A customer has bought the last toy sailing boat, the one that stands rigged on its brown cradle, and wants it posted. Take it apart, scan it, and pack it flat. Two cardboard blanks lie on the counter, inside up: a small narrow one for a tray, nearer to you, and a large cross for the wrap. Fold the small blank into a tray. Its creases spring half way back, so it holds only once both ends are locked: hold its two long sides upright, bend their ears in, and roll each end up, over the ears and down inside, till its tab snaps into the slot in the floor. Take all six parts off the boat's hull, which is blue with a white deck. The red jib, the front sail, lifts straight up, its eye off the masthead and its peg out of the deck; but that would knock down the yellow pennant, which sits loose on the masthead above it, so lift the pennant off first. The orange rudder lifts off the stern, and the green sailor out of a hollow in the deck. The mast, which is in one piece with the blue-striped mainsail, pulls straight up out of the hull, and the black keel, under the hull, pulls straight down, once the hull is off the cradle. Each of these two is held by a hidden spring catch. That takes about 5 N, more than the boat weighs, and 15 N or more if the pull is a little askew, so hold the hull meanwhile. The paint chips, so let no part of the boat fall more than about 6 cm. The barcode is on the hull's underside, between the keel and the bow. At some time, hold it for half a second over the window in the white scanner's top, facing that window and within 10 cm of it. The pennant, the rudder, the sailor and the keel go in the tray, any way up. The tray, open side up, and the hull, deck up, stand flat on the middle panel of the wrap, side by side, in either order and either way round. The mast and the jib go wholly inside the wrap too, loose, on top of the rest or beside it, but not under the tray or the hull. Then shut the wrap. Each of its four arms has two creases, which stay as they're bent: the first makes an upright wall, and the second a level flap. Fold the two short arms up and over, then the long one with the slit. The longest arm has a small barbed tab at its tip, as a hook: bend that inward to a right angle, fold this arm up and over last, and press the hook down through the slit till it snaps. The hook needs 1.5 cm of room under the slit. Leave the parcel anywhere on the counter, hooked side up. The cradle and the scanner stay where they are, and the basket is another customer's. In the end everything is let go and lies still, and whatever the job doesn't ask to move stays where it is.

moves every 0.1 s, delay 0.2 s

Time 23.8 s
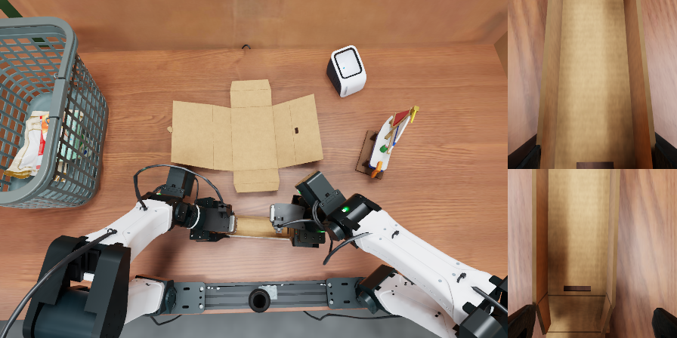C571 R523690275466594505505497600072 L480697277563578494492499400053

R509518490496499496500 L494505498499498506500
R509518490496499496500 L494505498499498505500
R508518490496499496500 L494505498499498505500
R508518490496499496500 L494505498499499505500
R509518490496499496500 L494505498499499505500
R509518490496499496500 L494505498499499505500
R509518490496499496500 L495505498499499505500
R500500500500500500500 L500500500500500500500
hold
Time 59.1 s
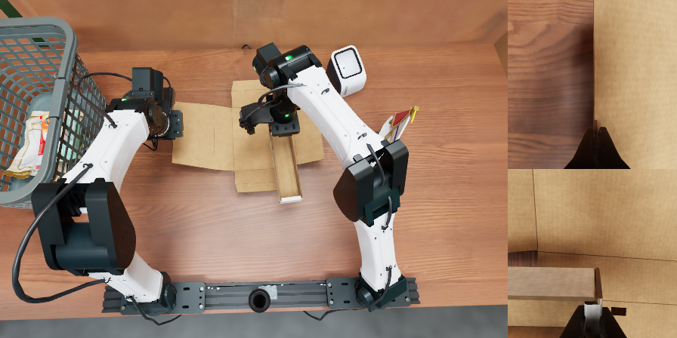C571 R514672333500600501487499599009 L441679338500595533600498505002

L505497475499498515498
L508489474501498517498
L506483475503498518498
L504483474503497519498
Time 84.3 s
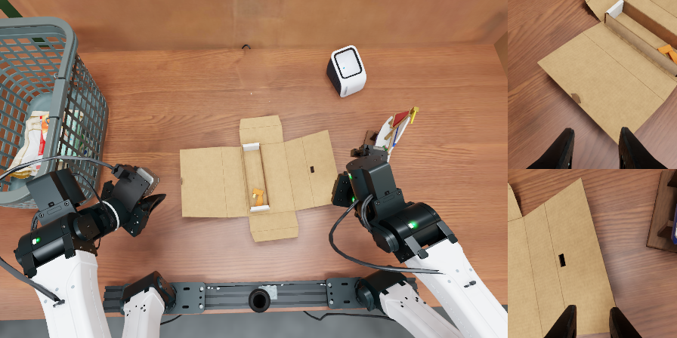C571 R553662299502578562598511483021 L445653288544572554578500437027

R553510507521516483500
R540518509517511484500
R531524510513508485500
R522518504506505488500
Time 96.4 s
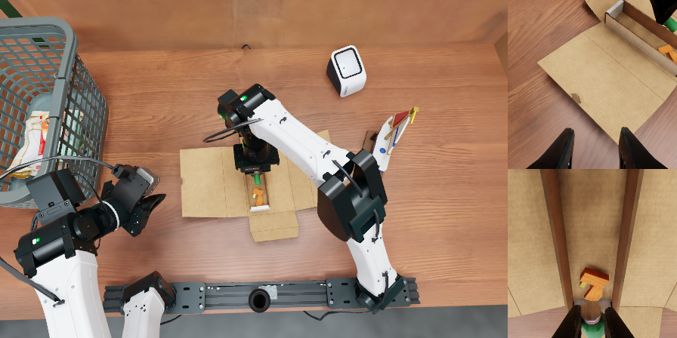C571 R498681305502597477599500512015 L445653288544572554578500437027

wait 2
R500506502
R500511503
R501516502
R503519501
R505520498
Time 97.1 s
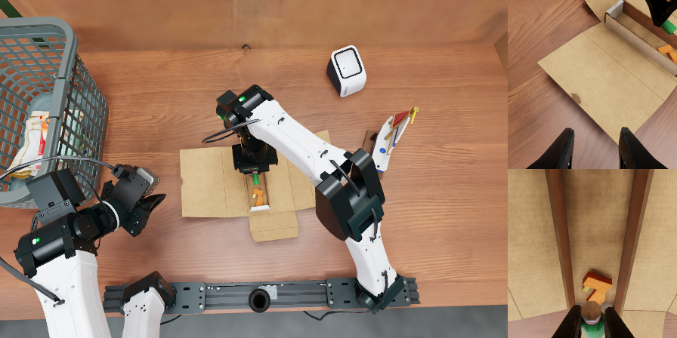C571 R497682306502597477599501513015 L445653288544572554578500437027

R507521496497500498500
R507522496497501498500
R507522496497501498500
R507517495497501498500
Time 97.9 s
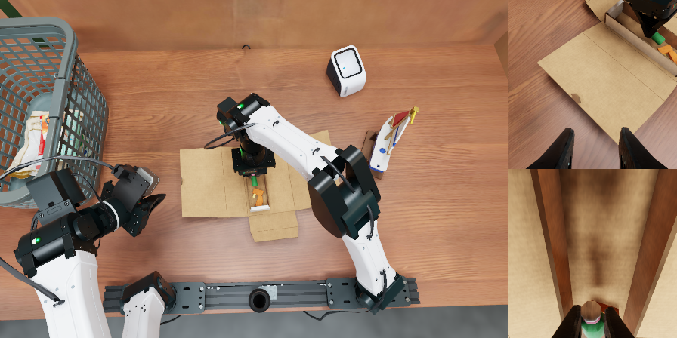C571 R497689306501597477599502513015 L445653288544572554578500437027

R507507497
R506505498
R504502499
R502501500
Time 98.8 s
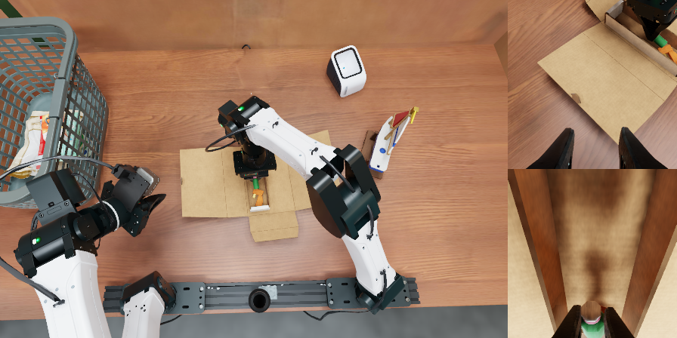C571 R498691305503597476599501513015 L445653288544572554578500437027

hold
hold
hold
hold
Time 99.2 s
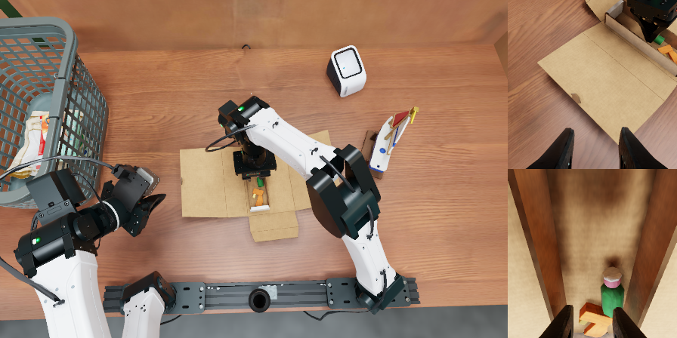C571 R498691305503597476599501513024 L445653288544572554578500437027

hold
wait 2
R499488501
R499476501
R501465502502500501500
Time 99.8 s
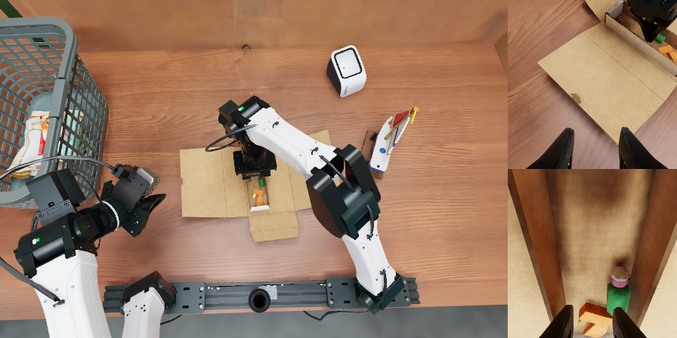C571 R498691305503597475599501513024 L445653288544572554578500437027

R502458504504501501500
R522453506512504501500
R539447511521507501500
R558441512527509499500
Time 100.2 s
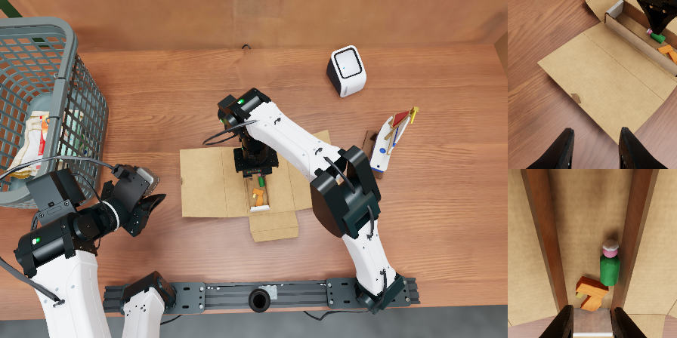C571 R499684304504596474599499513024 L445653288544572554578500437027

R566441513529511497500
R569447511529512494500
R570452510528513493500
R571454510528513493500
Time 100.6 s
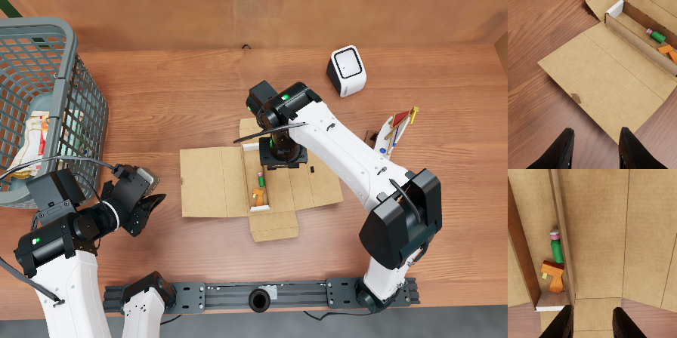C571 R515668308500600496600500504024 L445653288544572554578500437027

R572453510528513493500
R572452508528512492500
R572452507527511492500
R572453506527511492500
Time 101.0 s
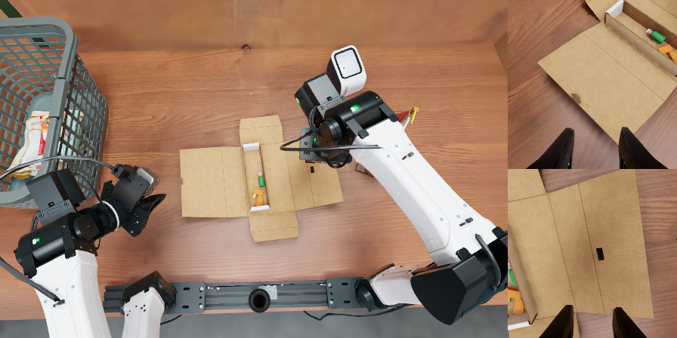C571 R536655312505597524599498489024 L445653288544572554578500437027

R571454505526510491500
R570455502525510491500
R569455501524510491500
R562467503523508490500
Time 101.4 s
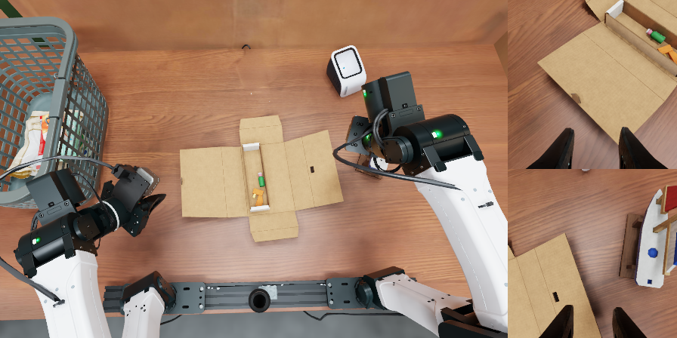C571 R555642316511587547597500476024 L445653288544572554578500437027

R553480505522506490500
R536505507517503490500
R522523509513501491500
R509522503506499493500
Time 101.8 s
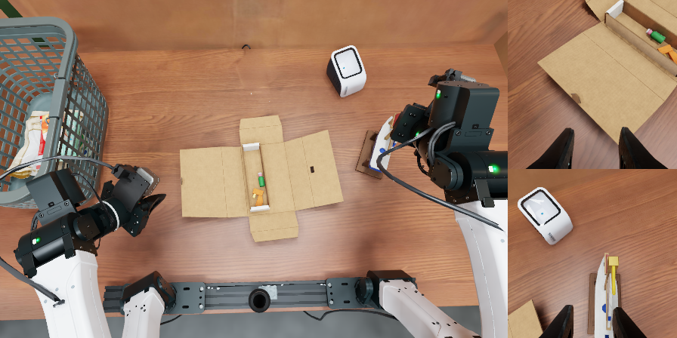C571 R578629322525565572593504464024 L445653288544572554578500437027

R505513495501500496500
R503498494502500497500
R503494495503501498500
R502495494503501499500
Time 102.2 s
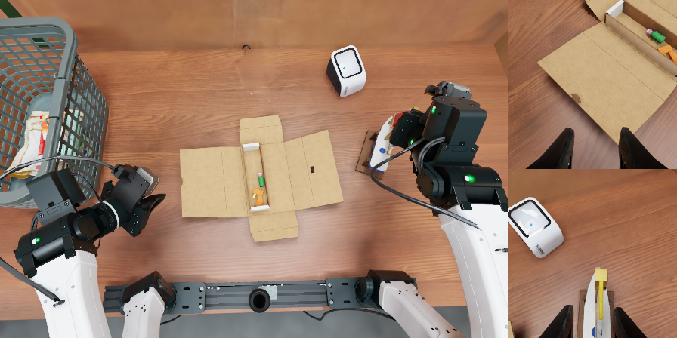C571 R582636325528559576594501465024 L445653288544572554578500437027

R502495494502501499500
R502495495
R502498497
R502500498
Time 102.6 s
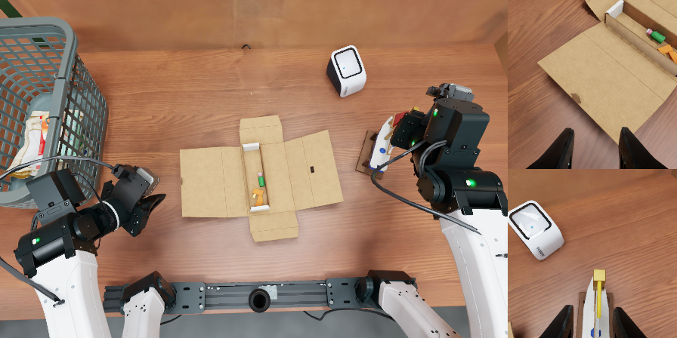C571 R582635324528558577594501465024 L445653288544572554578500437027

R502501499
hold
hold
hold
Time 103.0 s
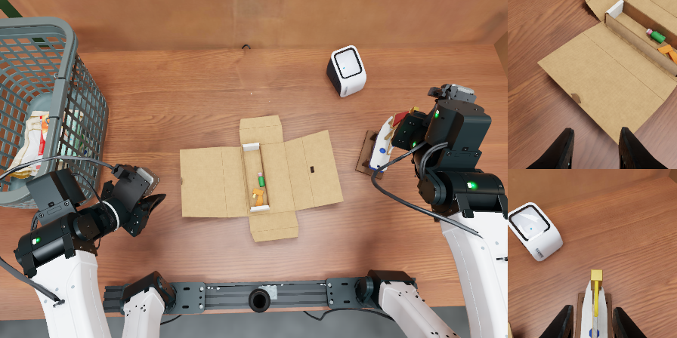C571 R582635323528557577594501465024 L445653288544572554578500437027

hold
R501505504500502500505
R503510509500504500505
R504514512500503500500
R504517514
R504517514
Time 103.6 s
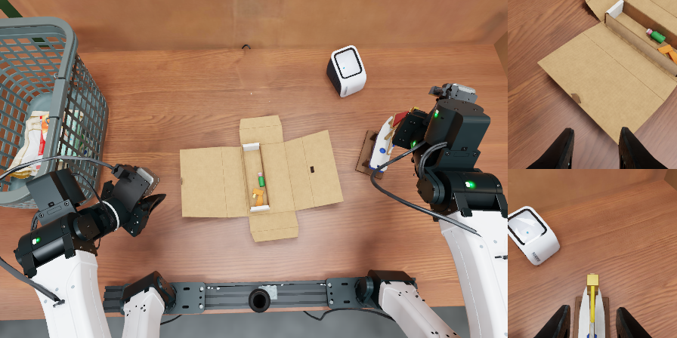C571 R583635325531555577593500463028 L445653288544572554578500437027

R505515515
R505516515
R503517515
R501514510
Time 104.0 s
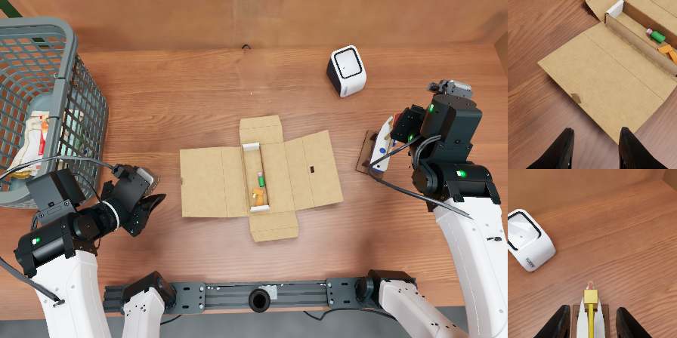C571 R585638329533555577592500461028 L445653288544572554578500437027

R498510506498498502500
R496507504
R496506504
R496506504
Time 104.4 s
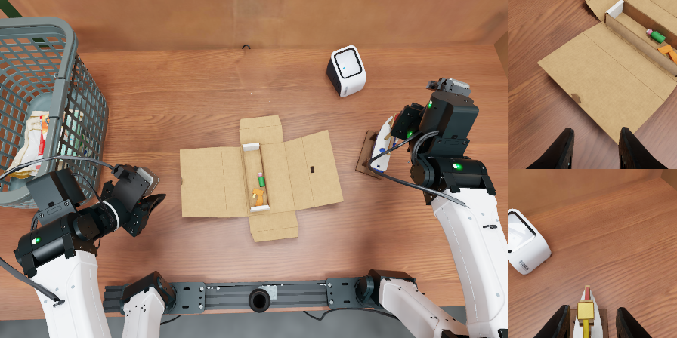C571 R587640331534556576592499460028 L445653288544572554578500437027

R496506504
R496506504
R497504503
R498502501
hold
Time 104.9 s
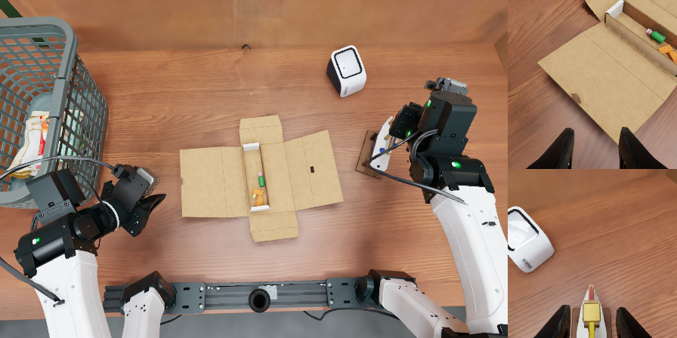C571 R586642332532557576592500461028 L445653288544572554578500437027

hold
hold
R500499500500501500480
R500499500500501500480
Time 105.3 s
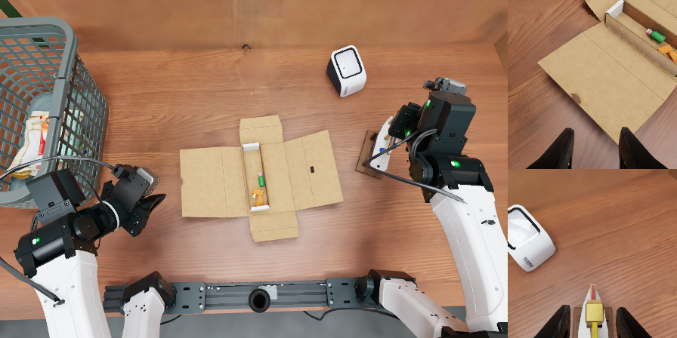C571 R586642332531557576592501462028 L445653288544572554578500437027

R500499500500501500490
hold
hold
R502499500
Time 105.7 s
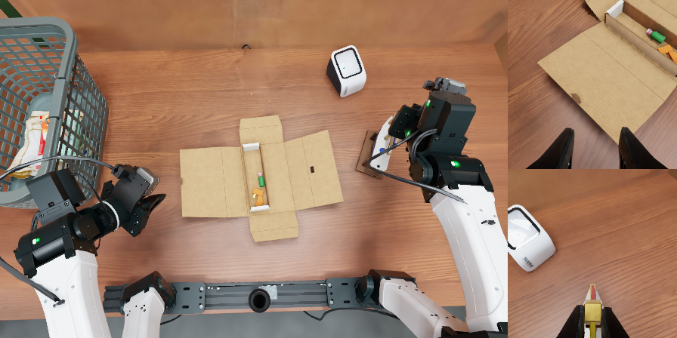C571 R586642332531557576592501462011 L445653288544572554578500437027

R502499500
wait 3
R500494500
R500489500
R500484501
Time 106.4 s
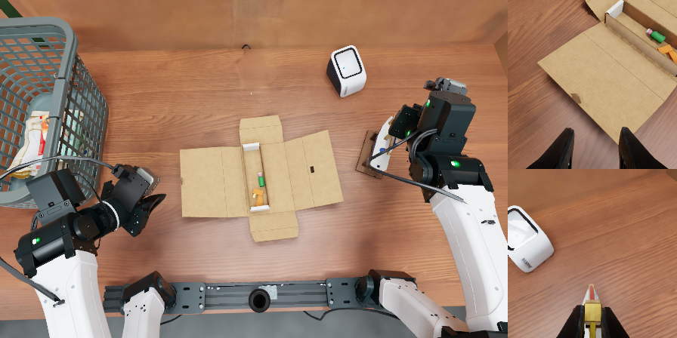C571 R586642332532557576592501461011 L445653288544572554578500437027

R500480502
R500476503503499499500
R500474503503499499500
R494473497503499500500
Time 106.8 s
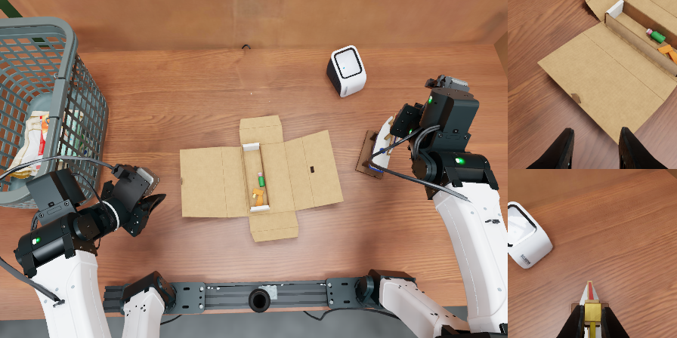C571 R586641331532559574592500461011 L445653288544572554578500437027

R488472492503498500500
R467486488501494500500
R446496487501490500500
R435507486500489501500
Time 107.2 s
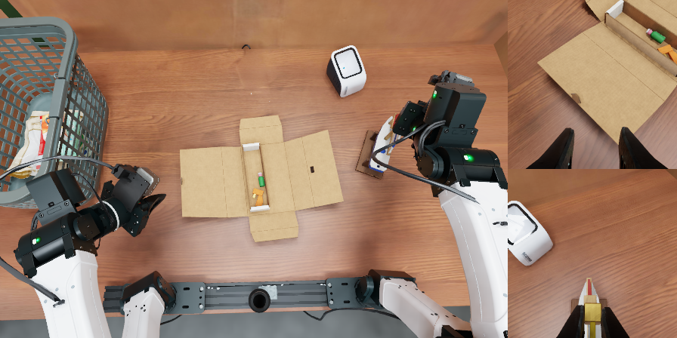C571 R584638329531562572592499461011 L445653288544572554578500437027

R436521482497490502500
R439529480495492502500
R440529480495492501500
R440530481495492501500
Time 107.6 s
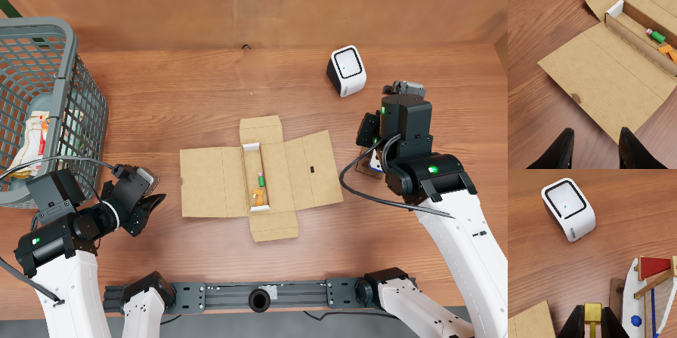C571 R565640327521563575597498475011 L445653288544572554578500437027

R440534482494493501500
R442536482494493501500
R444535483494493501500
R449534484495494501500
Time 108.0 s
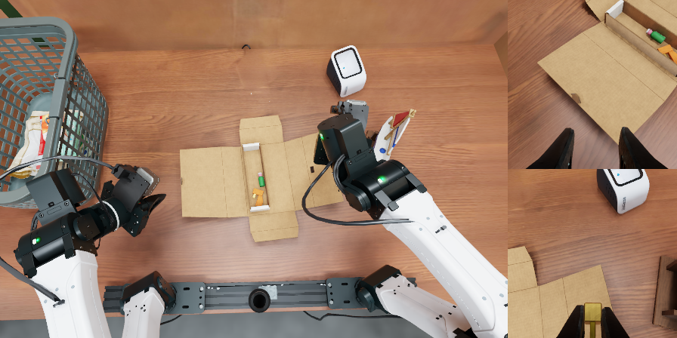C571 R540651320508569572599499490011 L445653288544572554578500437027

R451533486496494502500
R454532488497494502500
R456534487497494501500
R457535487496494501500
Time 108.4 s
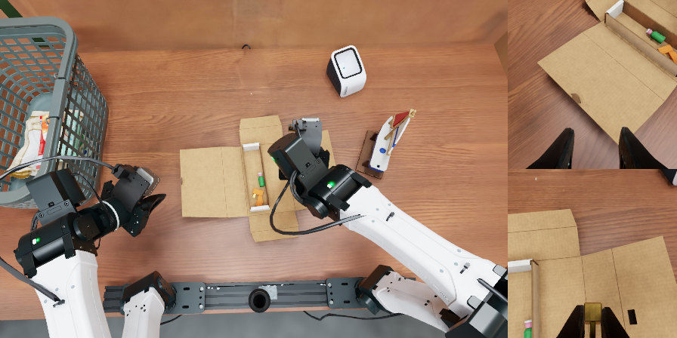C571 R521662315501574568600499500011 L445653288544572554578500437027

R457535486496493500500
R457533487496493501500
R453531488496492502500
R465516493498495503500
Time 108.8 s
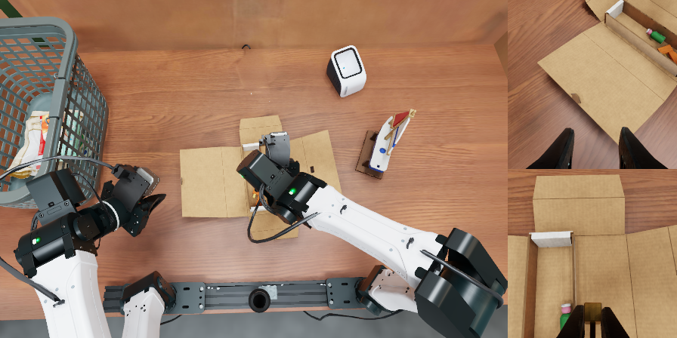C571 R507675311497577563600498508011 L445653288544572554578500437027

R477502497500497504500
R486492501501499505500
R487490502502499505500
R488491501502498504500
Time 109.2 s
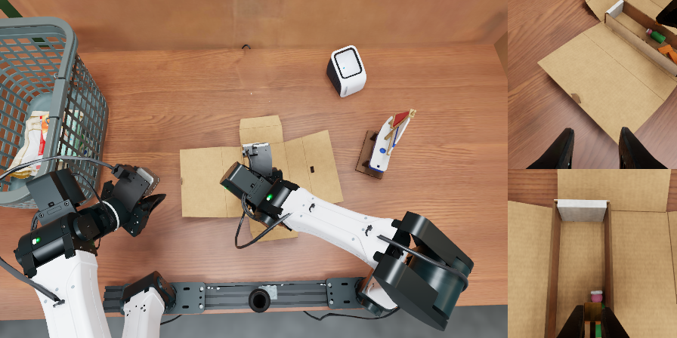C571 R500683309495580560599497512011 L445653288544572554578500437027

R489492501502498504500
R491493500501498503500
R494495500
R496496500
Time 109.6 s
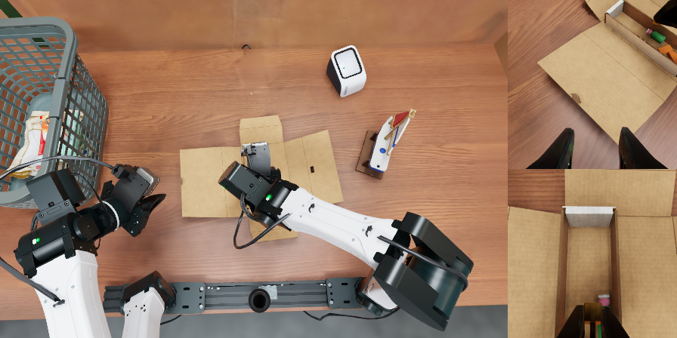C571 R499682309494579561599499512011 L445653288544572554578500437027

R498497500
R499498500
hold
hold
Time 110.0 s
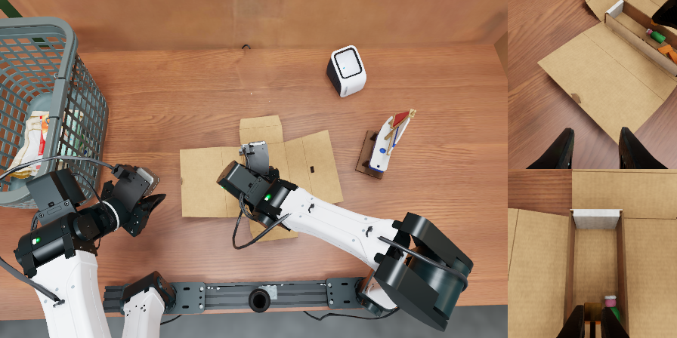C571 R497681309492579561599500513011 L445653288544572554578500437027

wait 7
R501504499
R501509499
R503515498
R507522496
R510528494497500496500
R512533492496500494500
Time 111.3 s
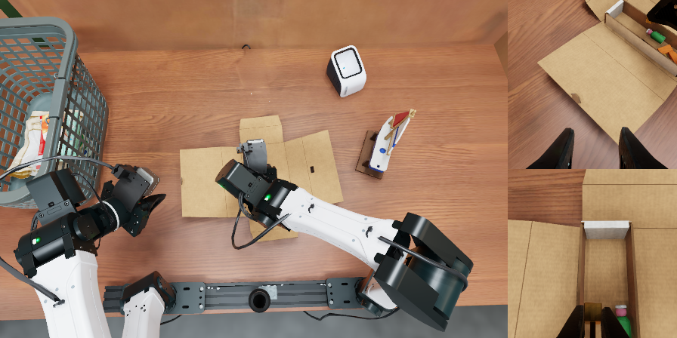C571 R495680310488577563599504513011 L445653288544572554578500437027

R512536492496500494500
R513539492495500493500
R514535491495500493500
R513530491495500493500
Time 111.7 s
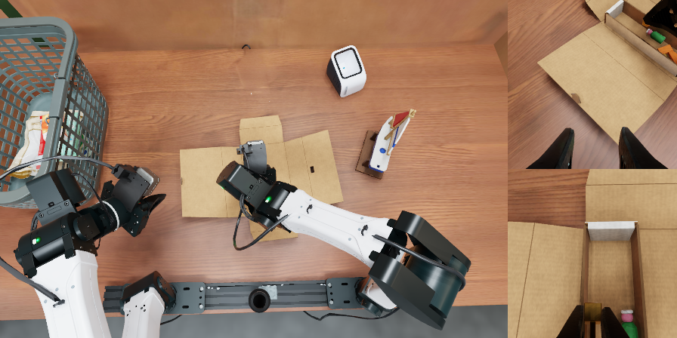C571 R494682311486575564599506514011 L445653288544572554578500437027

R512525492496500494500
R512524493496500494500
R512524492496500493500
R513525492495501493500
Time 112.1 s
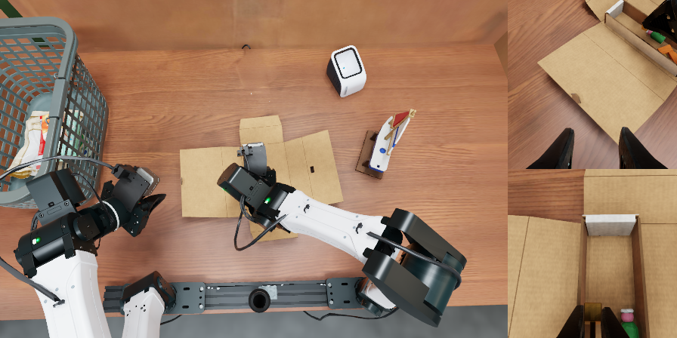C571 R494684311486576564599506514011 L445653288544572554578500437027

R511520493496501494500
R507511496498501497500
R504505498
R503502499
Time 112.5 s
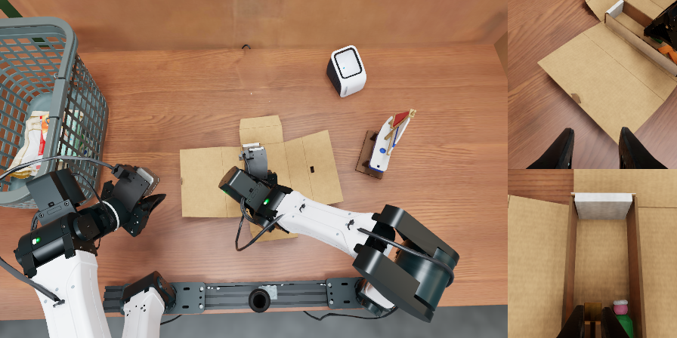C571 R496689309490578562599502514011 L445653288544572554578500437027

R502501500
hold
hold
R501500500500500500510
R501500500500500500510
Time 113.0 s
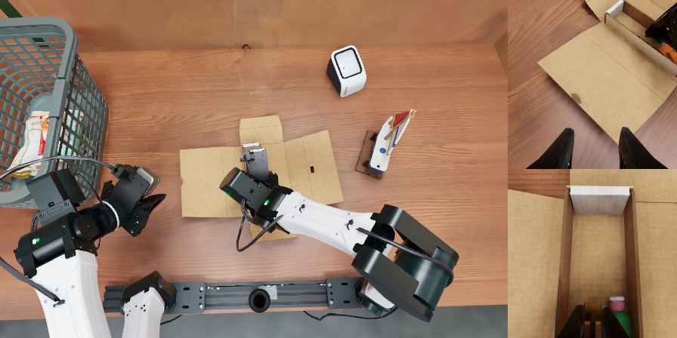C571 R497690309491578561599501514011 L445653288544572554578500437027

R501500500500500500507
hold
hold
hold
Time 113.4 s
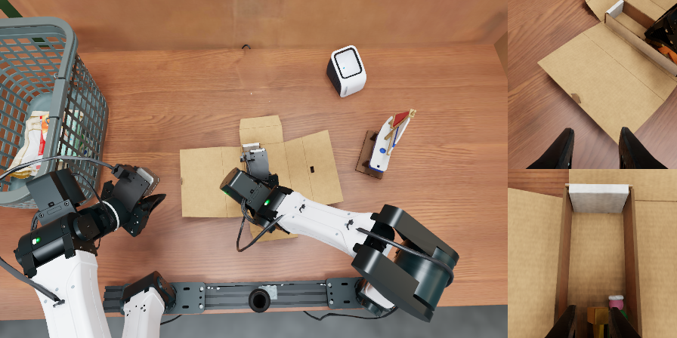C571 R497690309491579561599501514020 L445653288544572554578500437027

hold
hold
R500488501
R500477501
R499462502
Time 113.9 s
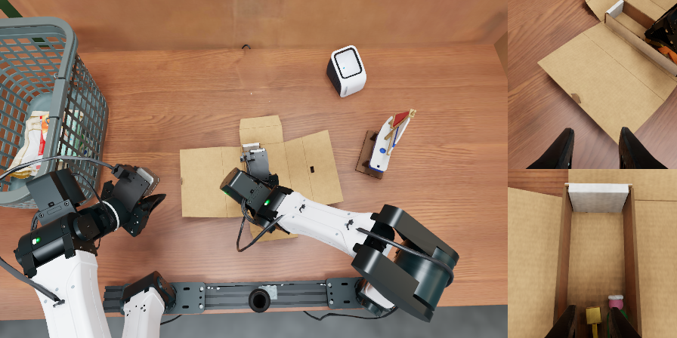C571 R498690308491579561599500514020 L445653288544572554578500437027

R493446507504501506500
R507436509508505508500
R526437507510508507500
R545440505511512506500
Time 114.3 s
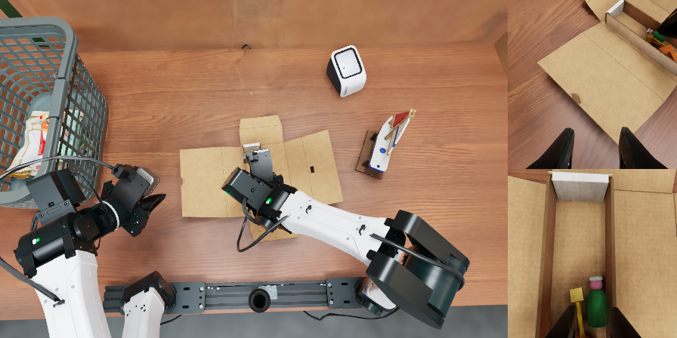C571 R502686306496582558599495514020 L445653288544572554578500437027

R558447503510515504500
R566457501509516502500
R567461500510516501500
R570471499510517501500
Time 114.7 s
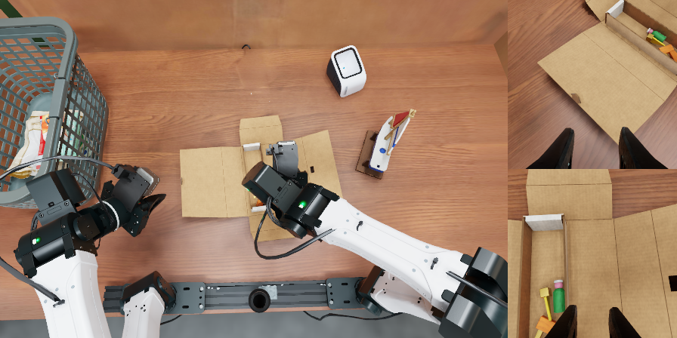C571 R515669305499577564600498504020 L445653288544572554578500437027

R572480499510517500500
R574493497510517499500
R574501495509516498500
R573504495509514498500
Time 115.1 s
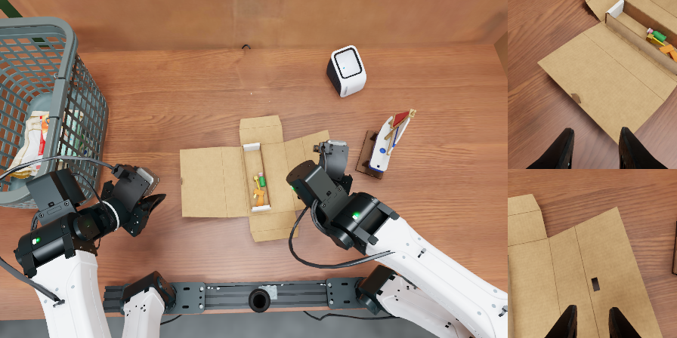C571 R538661304511571569599500485020 L445653288544572554578500437027

R572504496509513497500
R561511501509510495500
R549518505510506494500
R531527510509501493500
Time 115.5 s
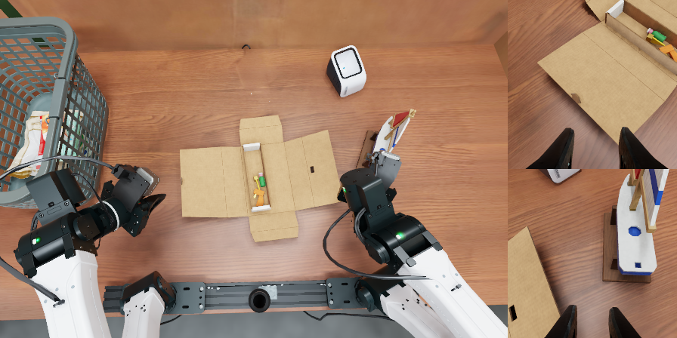C571 R561664303525564572594502466020 L445653288544572554578500437027

R519530513508497492500
R507521509504496493500
R503515501497496495500
R500503500498497498500
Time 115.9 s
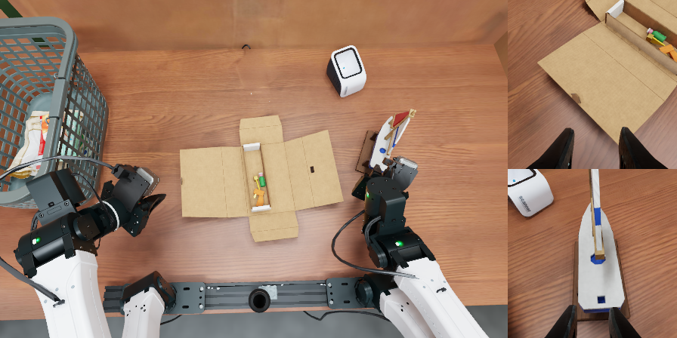C571 R575669307534549580591506458020 L445653288544572554578500437027

R499495503
R499495503
R500495503
R500495503
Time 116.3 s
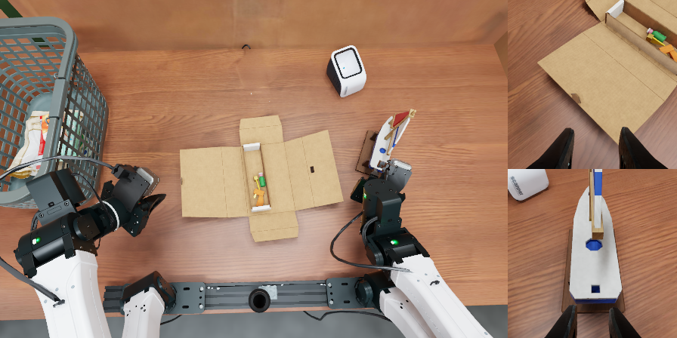C571 R575675307534551579592500460020 L445653288544572554578500437028

R499495503
R499495503
R499496503
R500496502
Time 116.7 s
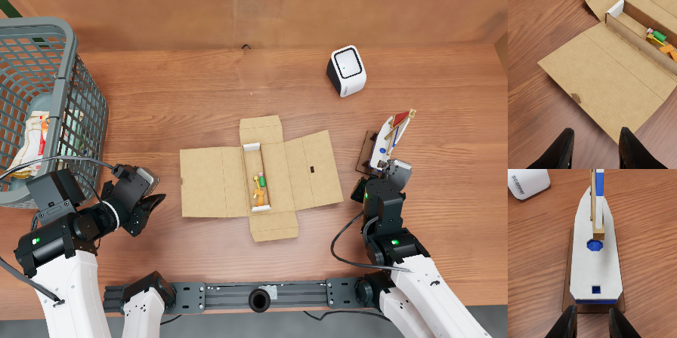C571 R575675307533551579592500461020 L445653288544572554578500437028

R500497501
R500497501
R500498501
R500498501
